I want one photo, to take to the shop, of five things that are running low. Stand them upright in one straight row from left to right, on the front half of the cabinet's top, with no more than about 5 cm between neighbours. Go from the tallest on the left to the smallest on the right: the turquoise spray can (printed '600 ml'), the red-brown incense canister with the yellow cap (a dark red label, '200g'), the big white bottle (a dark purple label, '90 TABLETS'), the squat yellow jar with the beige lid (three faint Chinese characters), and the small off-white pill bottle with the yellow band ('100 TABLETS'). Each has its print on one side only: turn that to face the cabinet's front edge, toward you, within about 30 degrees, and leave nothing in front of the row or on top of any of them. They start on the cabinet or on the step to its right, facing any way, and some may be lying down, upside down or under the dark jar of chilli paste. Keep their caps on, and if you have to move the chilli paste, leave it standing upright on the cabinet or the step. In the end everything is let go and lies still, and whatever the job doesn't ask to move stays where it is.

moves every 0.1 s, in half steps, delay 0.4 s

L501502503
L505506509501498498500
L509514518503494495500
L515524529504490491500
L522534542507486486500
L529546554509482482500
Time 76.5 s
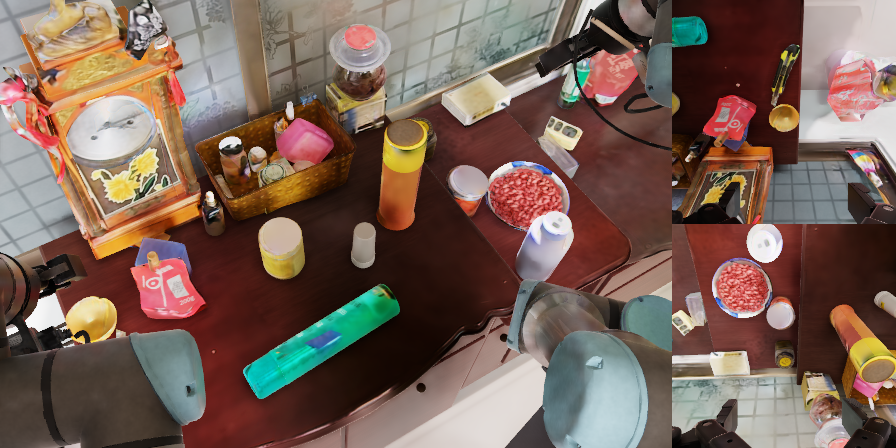C557 R584676434475588540413498451087 L407675332477588541413500451088

L539556566511478477500
L547568574513474473500
L557578581513470469500
L566586585512466466500
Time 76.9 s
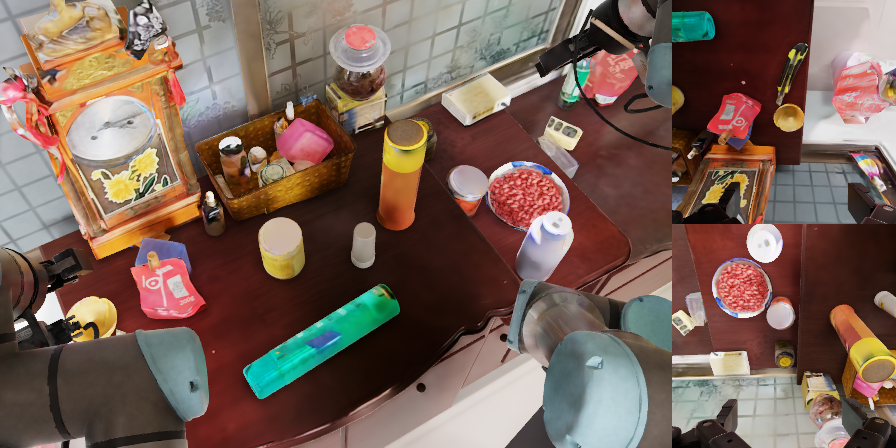C557 R584676434475588540413498451087 L408678336478588542415504447088

L574594587512462461500
L583602587513460460500
L591608584513458455500
L599614579512456452500
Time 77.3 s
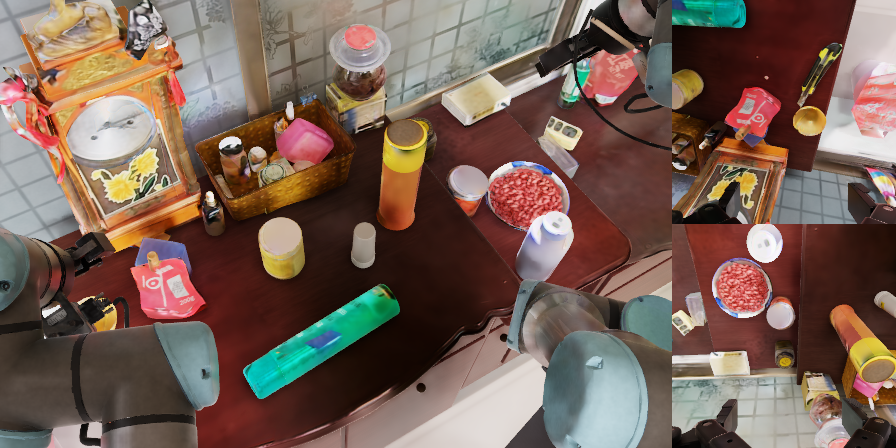C557 R584676434475588540413498451087 L414686345484588544423517439088

L607618574508454451500
L613622566506454447500
L617624557504452446500
L620624545502452445500
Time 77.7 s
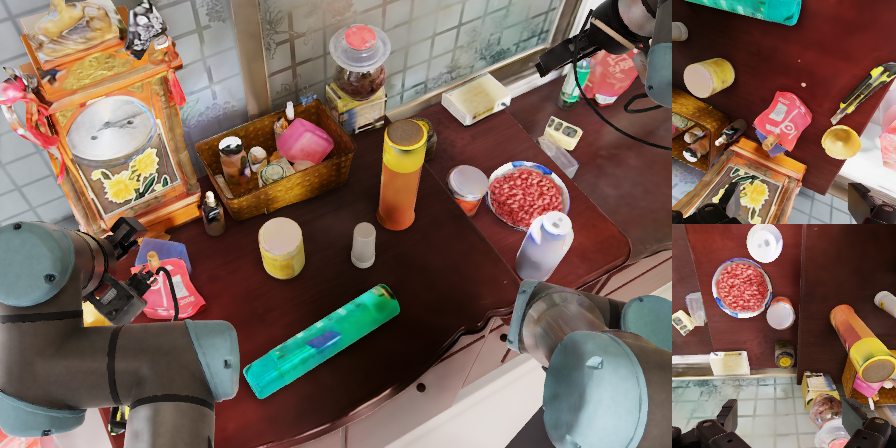C557 R584676434475588540413498451087 L424698355491588547439532428088

L622624532500452445500
L623622522497452443500
L624620511494452444500
L622616501491452445500
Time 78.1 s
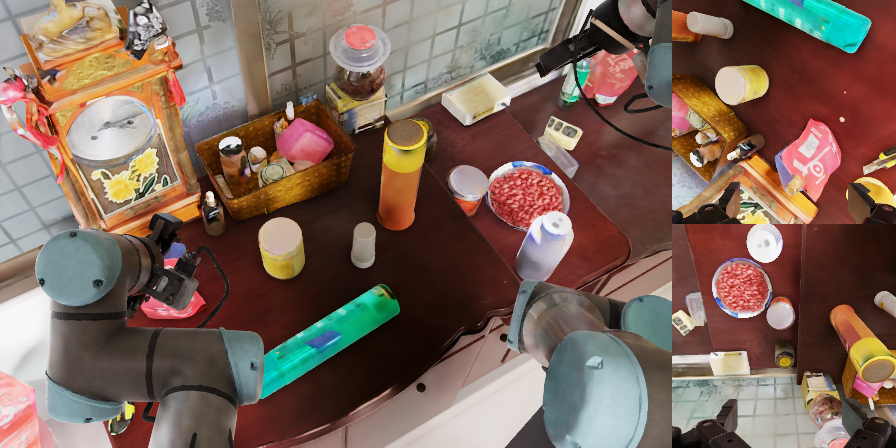C557 R584676434475588540413498451087 L437712363501587549462545419088

L619612489489452446500
L614606480486454447500
L608600470485456448500
L602592465484458450500
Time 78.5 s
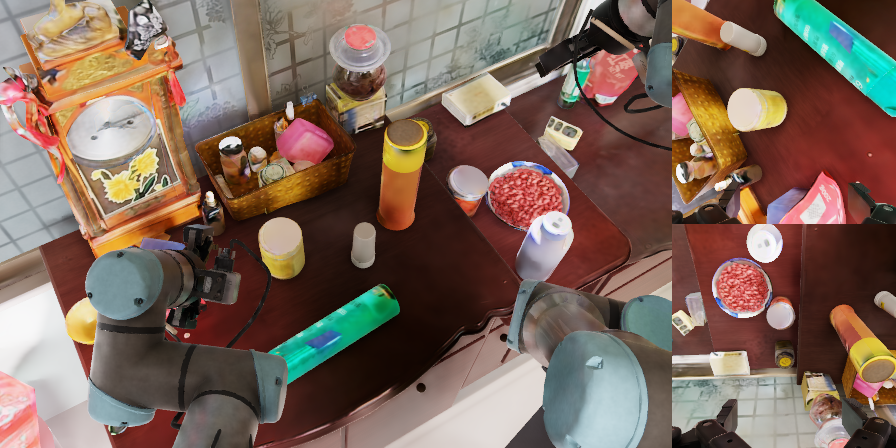C557 R584676434475588540413498451087 L452727366512586549490550414088

L593586459483460452500
L587578453482462456500
L579570452482464458500
L571562450481468462500
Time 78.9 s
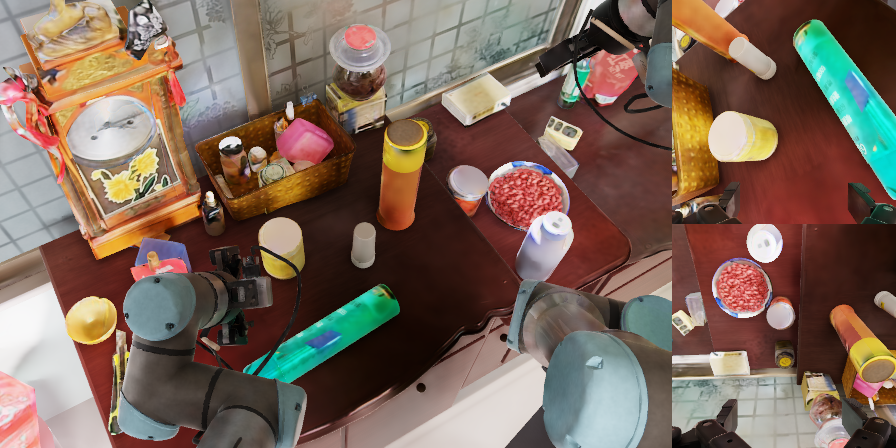C557 R584676434475588540413498451087 L465739364521585547518544412088

L561554452481470466500
L553546455484474470500
L545538457484478474500
L535530464486482478500
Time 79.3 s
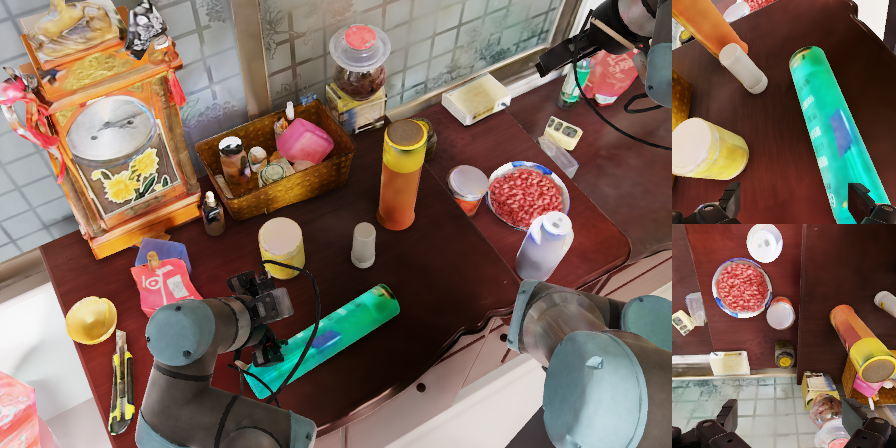C557 R584676434475588540413498451087 L475749359530584545539533414088

L528524469488486483500
L519516478493490488500
L513510486495492493500
L508506493497496496500
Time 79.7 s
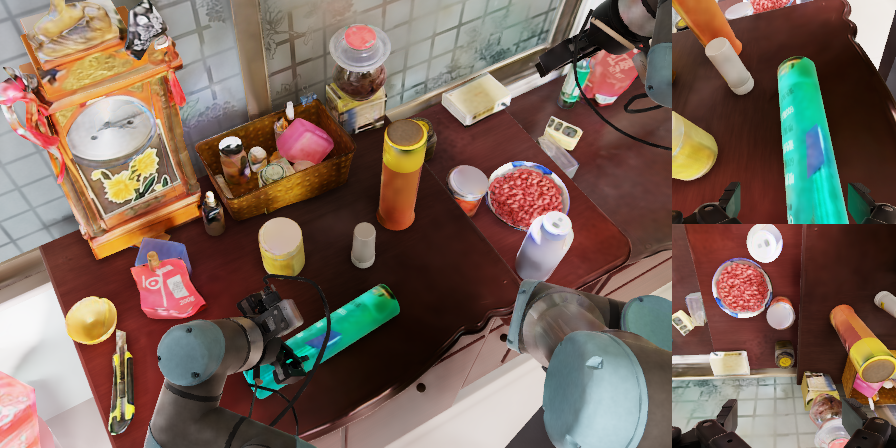C557 R584676434475588540413498451087 L481754353535583543551521417088

L504504495
hold
hold
hold
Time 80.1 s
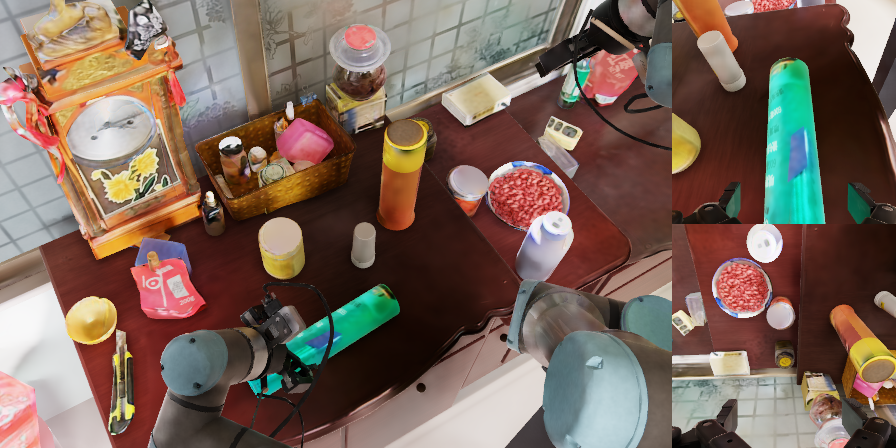C557 R584676434475588540413498451087 L484756351538583542555516418088

hold
hold
L502508505
L505516509
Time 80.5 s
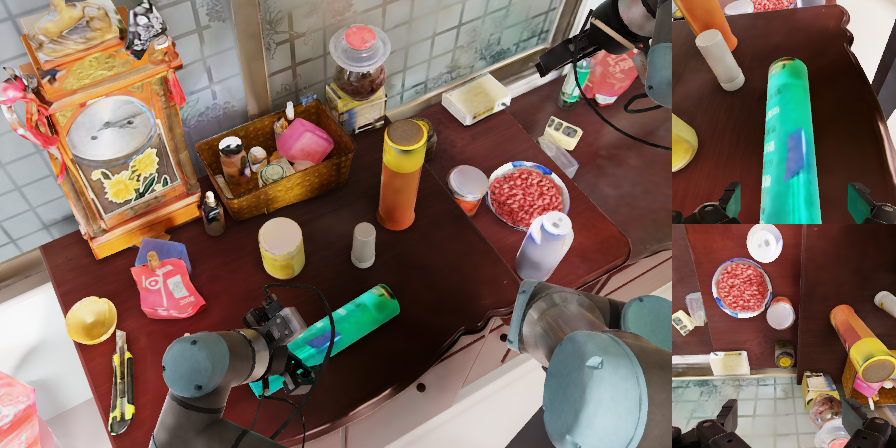C557 R584676434475588540413498451087 L484756351537583541556516418088

L506524512
L506530514
L508532515
L510534516
L512534517
L514534518
L515534519
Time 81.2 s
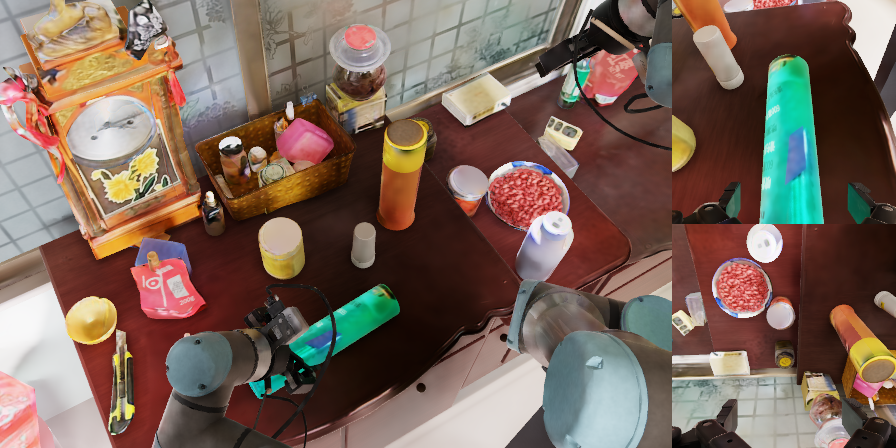C557 R584676434475588540413498451087 L485759352537583542556516418088

L515532519
L515532519
L515532519
L515532519
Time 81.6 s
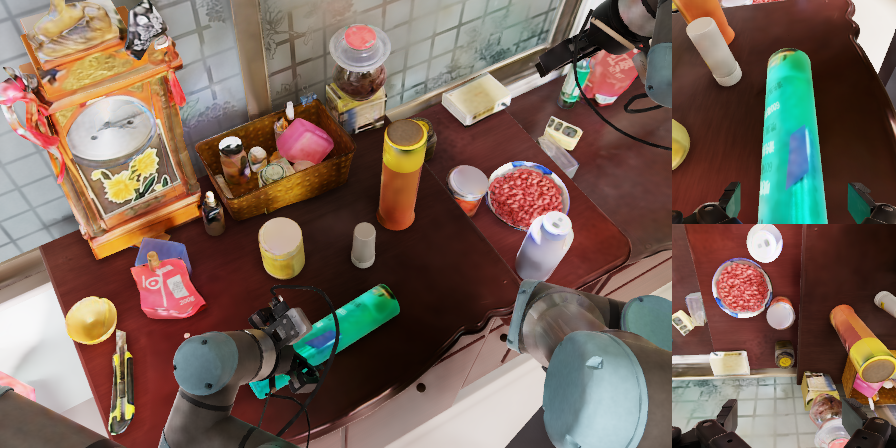C557 R584676434475588540413498451087 L486764354537583541556516418088

L517532519
L516528517
L515524516
L512518512
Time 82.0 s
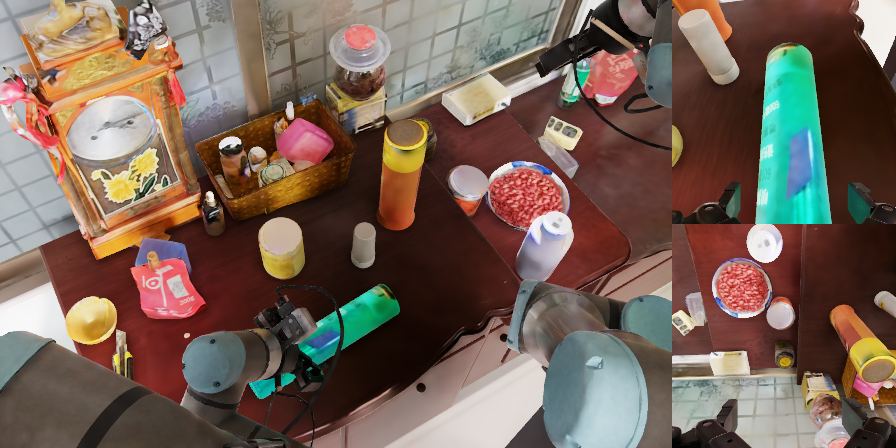C557 R584676434475588540413498451087 L488768356537583541556516418088

L508514511
L505508507
L502504505
L501502503500500500460
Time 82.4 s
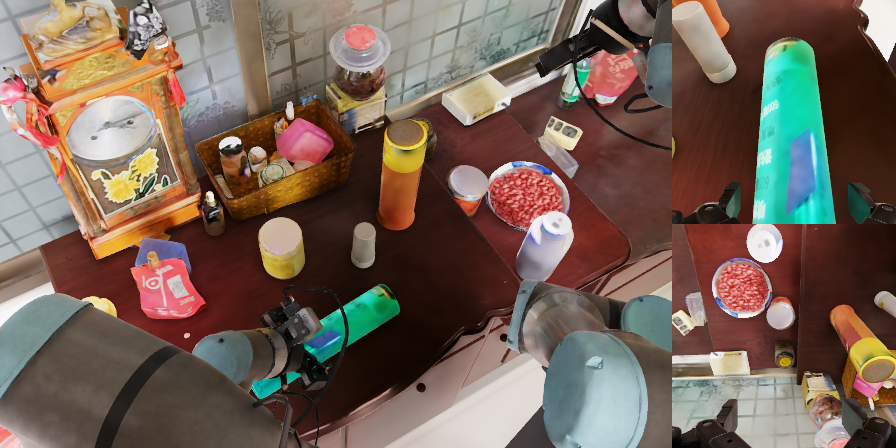C557 R584676434475588540413498451087 L489771357537583541556516418088

L501500503500500500460
L501498503500500500460
hold
L501498503500500500460
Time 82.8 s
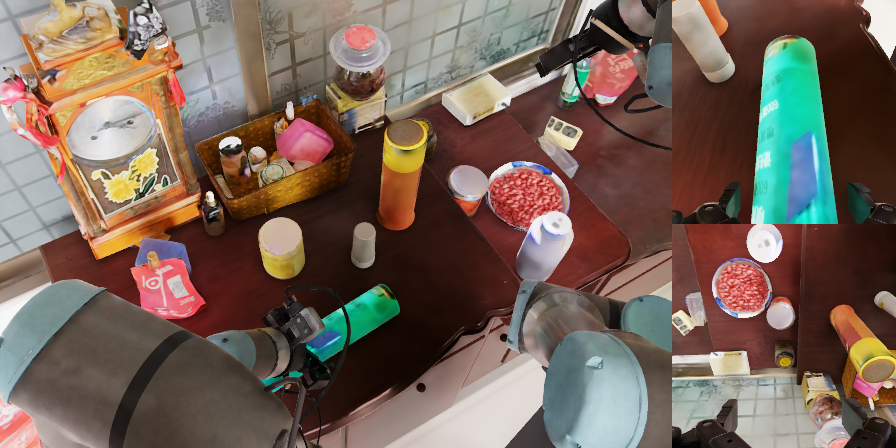C557 R584676434475588540413498451087 L490772358537583541556516418088

L500496500500500500460
L500492500500500500460
L500486500501500498460
L500474500506514505490
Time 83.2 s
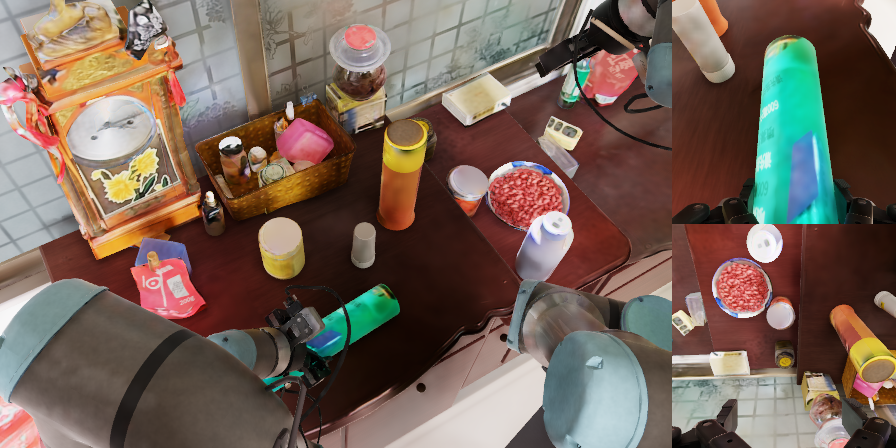C557 R584676434475588540413498451087 L490772358537583541556516418065

L500466500514528513490
L500446500519540520490
L500430500524548525490
L500402500525554527490
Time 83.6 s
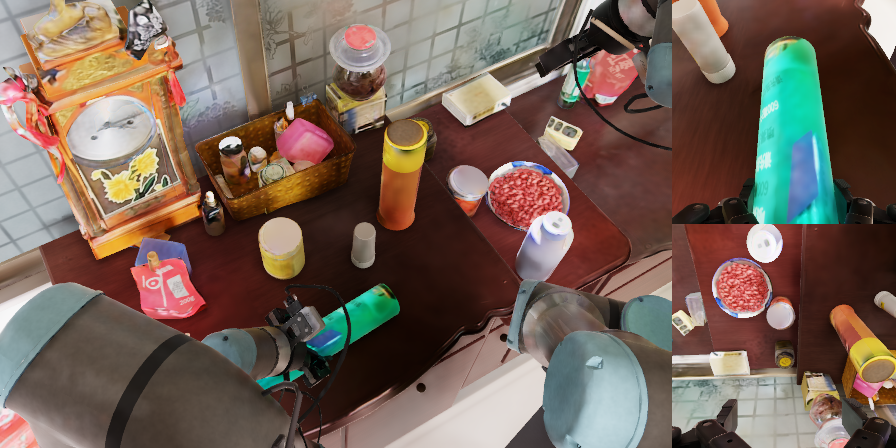C557 R584676434475588540413498451087 L490771358537583541555516418065

L500376500526556528490
L500356500526558528490
L501344498526558528490
L501344498526558528490
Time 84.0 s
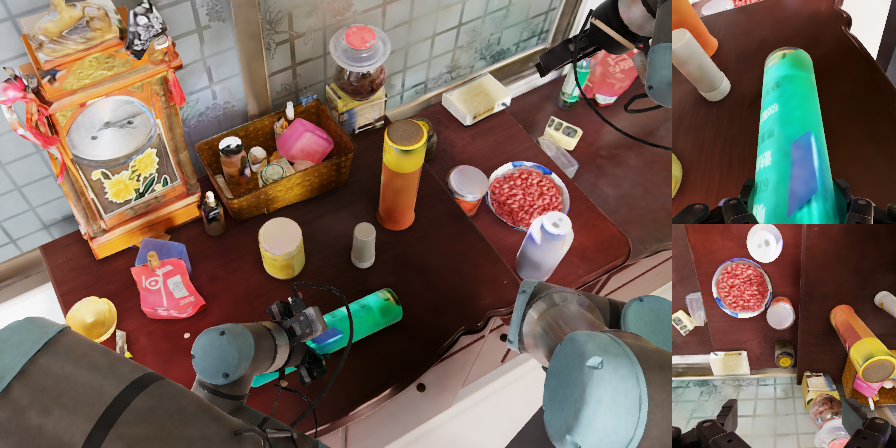C557 R584676434475588540413498451087 L490764358537583541539526412065

L499346497526558528490
L499368497526556528490
L499388497526556528490
L499424497534578539490
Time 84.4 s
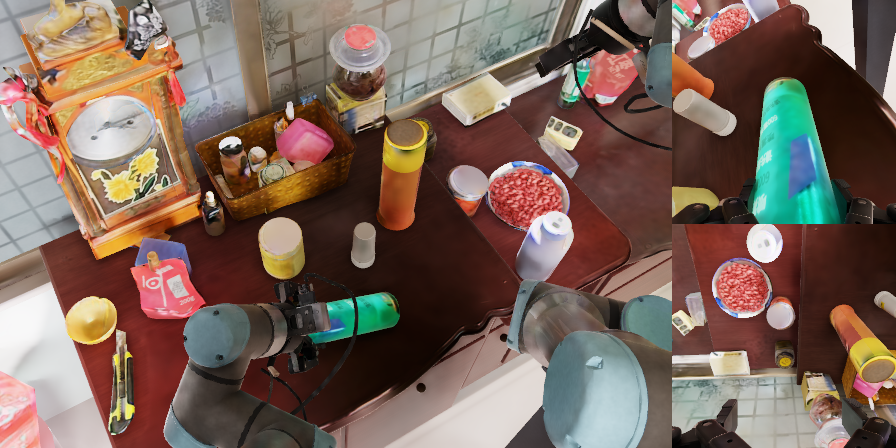C557 R584676434475588540413498451087 L490747359537583541513539409065

L501452498545598549490
L500474500554618559490
L500486500558630564490
L500494500561636567490
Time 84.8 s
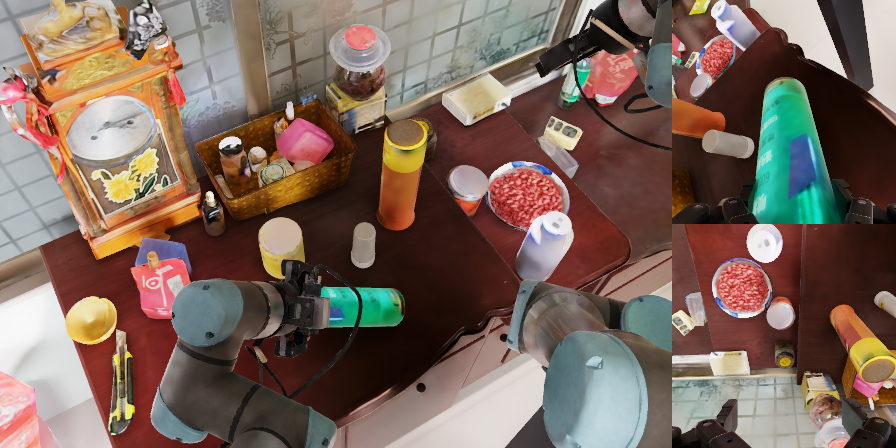C557 R584676434475588540413498451087 L490732358537583541486549414065

L500496500562640570490
L502498501564642571490
L502498501565642572490
L502500501549610555490
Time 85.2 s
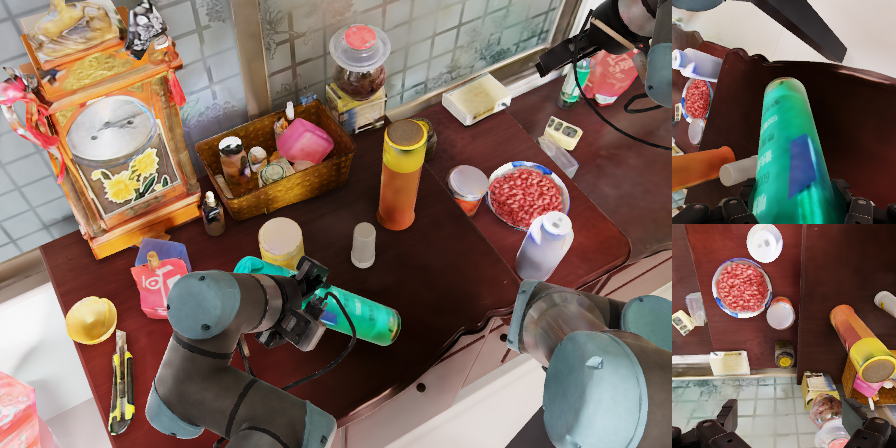C557 R584676434475588540413498451087 L490729358537583541437555445065

L502500501535576537490
L502500501521544521490
L502500501510522511490
L502500501505510504490
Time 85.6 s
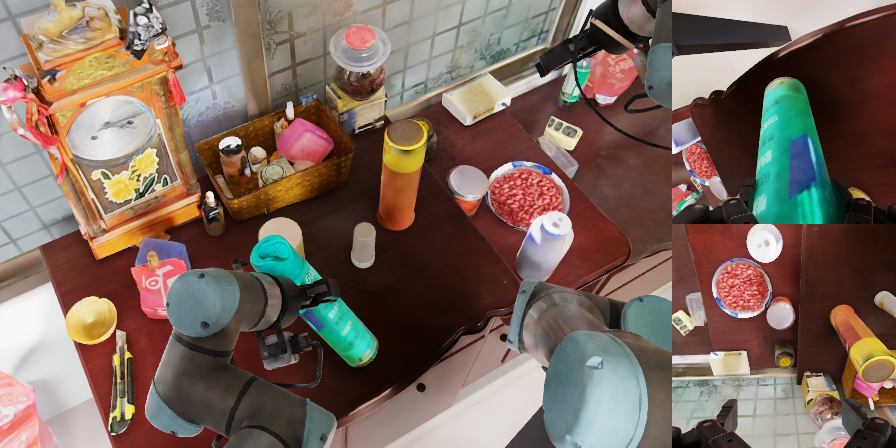C557 R584676434475588540413498451087 L490729358537583541408539504065

hold
hold
hold
hold
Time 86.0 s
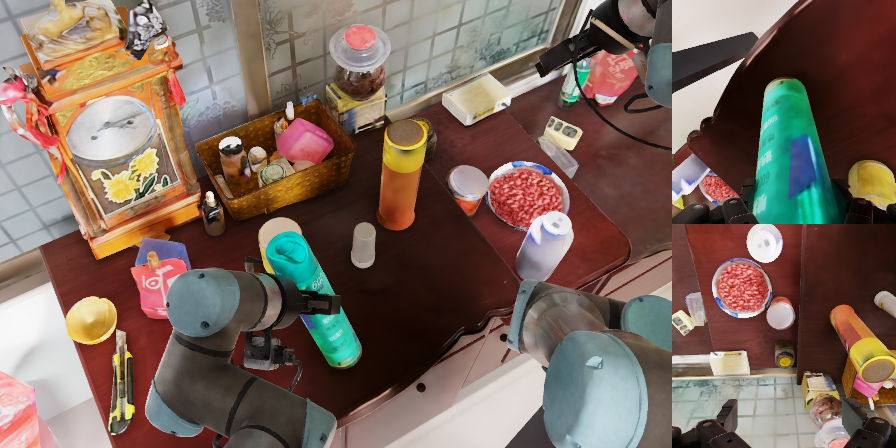C557 R584676434475588540413498451087 L490729358537583541408529524065

hold
hold
L496500500502500501490
L487502498505508504490
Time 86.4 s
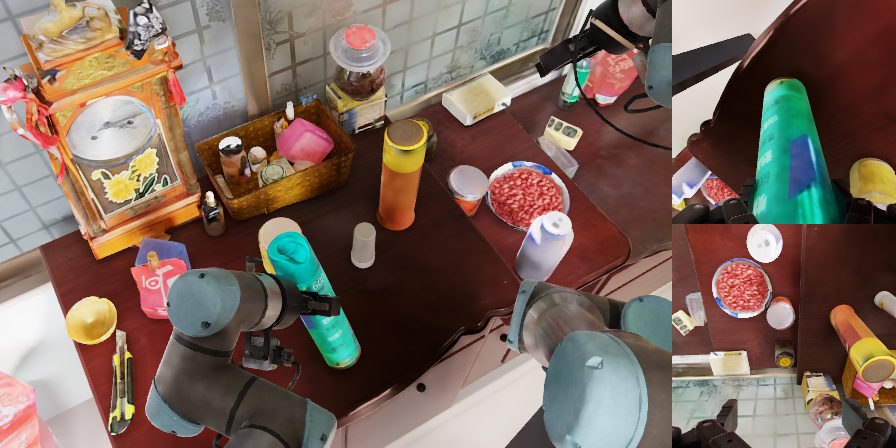C557 R584676434475588540413498451087 L490729358537583541408529525065

L473506496509516509490
L458510491513528515490
L444516486517538519490
L434518484520544523490
L428520479523550527490
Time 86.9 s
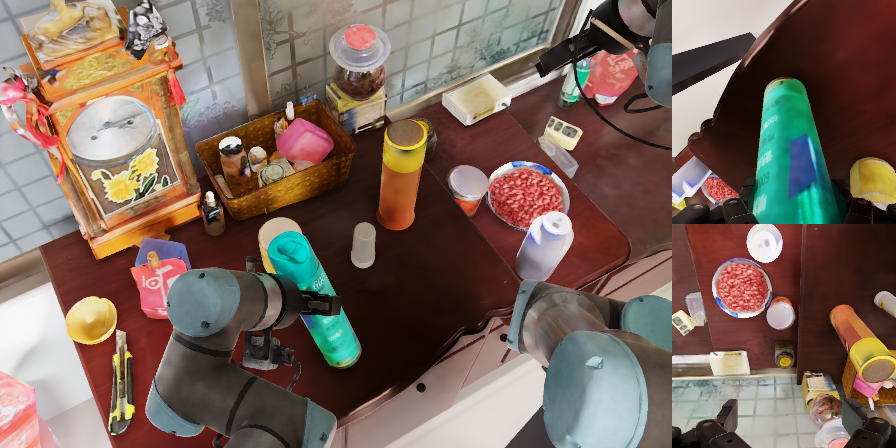C557 R584676434475588540413498451087 L490729358537583542408528527065

L426520478525552527490
L427520476525552527490
L434520477523548527490
L444516477518542522490
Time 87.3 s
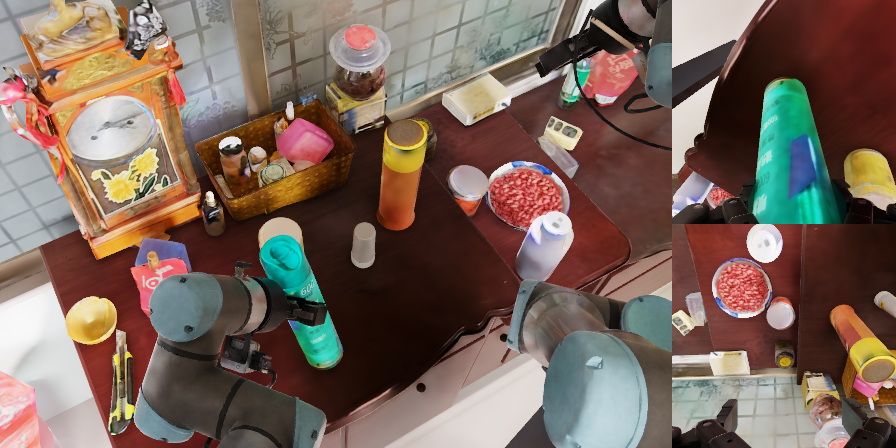C557 R584676434475588540413498451087 L483731357537583542411518543065

L458514482514532518490
L471510486508520511490
L482506491505512507490
L490504493503506504490
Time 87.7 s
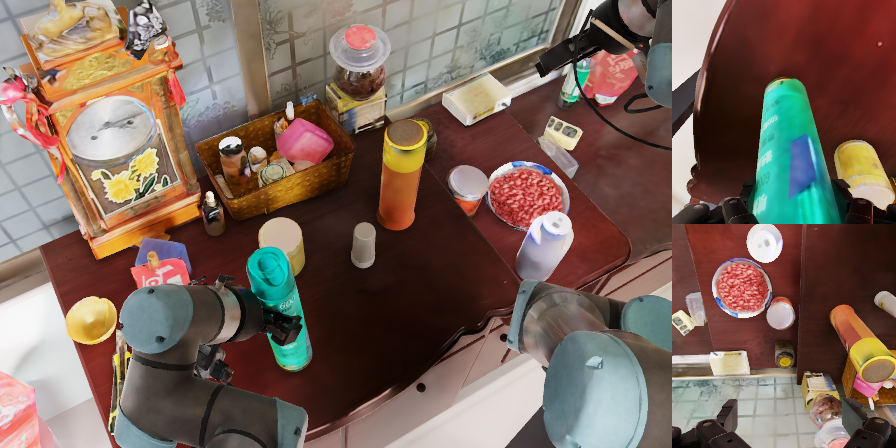C557 R584676434475588540413498451087 L475733354537583543421504561065

L495504496
L497504496
L497504496
hold
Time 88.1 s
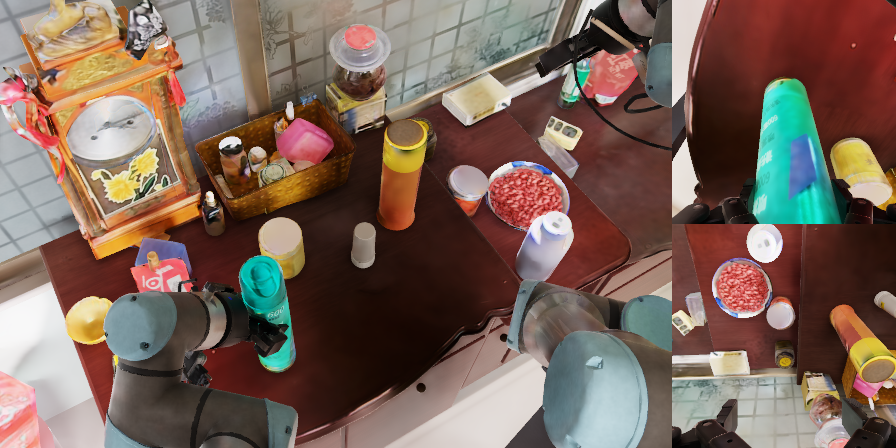C557 R584676434475588540413498451087 L472733353537583543426498568065

hold
hold
hold
hold
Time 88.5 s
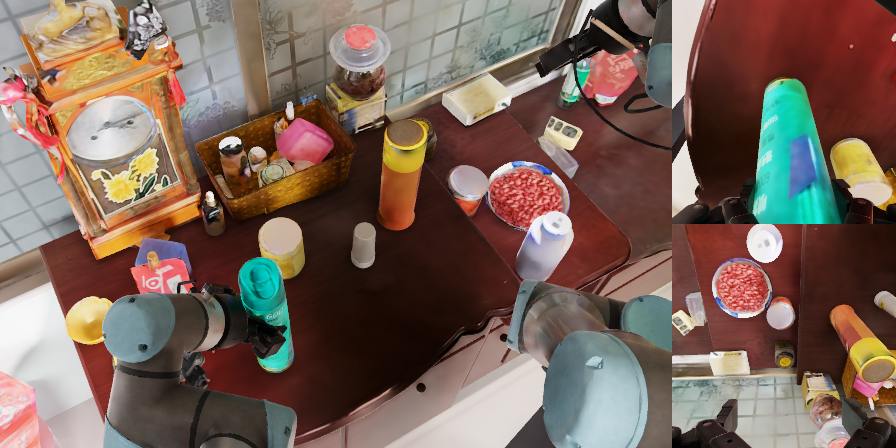C557 R584676434475588540413498451087 L472734353537583542427498568065

hold
L502500501
L502502501
L502504501
L502506501
L500510500
L500510500
L500510500
L500510500
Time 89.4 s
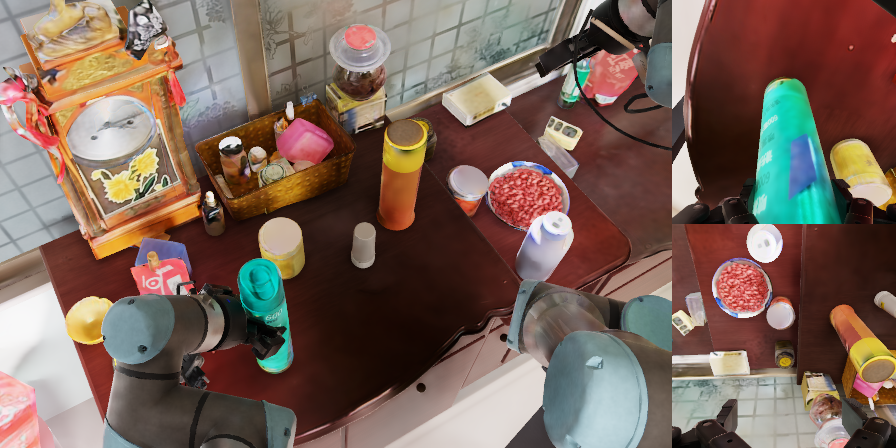C557 R584676434475588540413498451087 L472734353537583543427497568065

L500510500
L500510500
L500510500
L500508500
